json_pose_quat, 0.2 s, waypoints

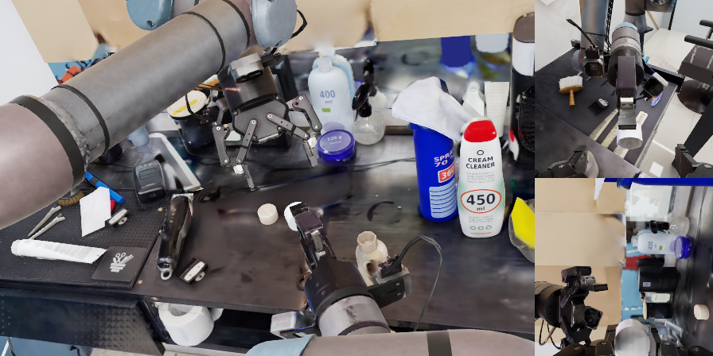R 552 260 192, 64 77 1, 1 1 -100, 35. L 584 302 231, -45 -54 -71, -76 65 -1, 88. Camera 87 -176 844, 53 54 -66, 54 -81 -23
{"right": {"position": [0.552, 0.260, 0.192], "rotation": [0.669, -0.661, 0.240, -0.241], "gripper": 0.035}, "left": {"position": [0.584, 0.302, 0.231], "rotation": [0.346, 0.385, -0.839, 0.165], "gripper": 0.088}}

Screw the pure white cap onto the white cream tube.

{"right": {"rotation": [0.669, -0.661, 0.241, -0.241], "gripper": 0.000}, "left": {"position": [0.587, 0.306, 0.235], "rotation": [0.307, 0.205, -0.900, 0.231]}}
